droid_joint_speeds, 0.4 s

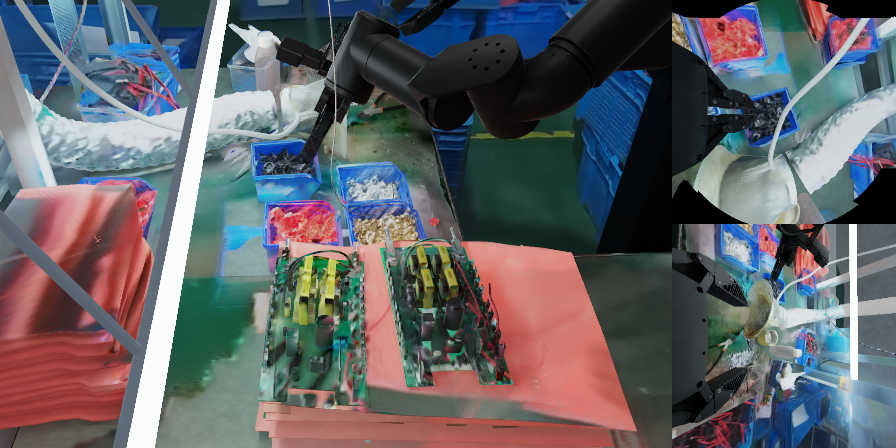R joints 25 -21 -17 -159 -57 72 -29, 372 -222 225, 80 12 -58, 15 -99 0, 108. L joints -59 30 -72 -88 117 39 67, 516 67 94, 40 -5 -91, -14 -99 0, 11. Camera 389 1112 800, 6 -76 -64, -100 -7 0

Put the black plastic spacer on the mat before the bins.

[0.00, 0.00, 0.00, 0.00, 0.00, 0.00, 0.00, 0.00, 0.22, 0.30, 0.01, -0.59, 0.03, -0.11, 0.17, 1.00]
